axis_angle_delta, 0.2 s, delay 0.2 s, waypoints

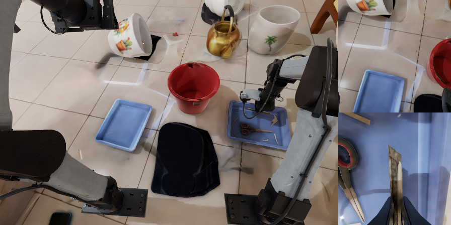R 402 -334 66, -2 1 -100, 96 -27 -2, 11. L 401 236 495, 65 0 -76, 0 -100 0, 98. Camera -3 0 712, 51 11 -85, 6 -99 -9

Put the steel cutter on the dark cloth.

right position: -0.1 0.1 0.0; rotation: 0.23 -0.08 -0.97 0.8; gripper: 0.0
left position: 0.0 0.0 0.0; rotation: 0.55 0.80 0.24 0.7; gripper: 9.8
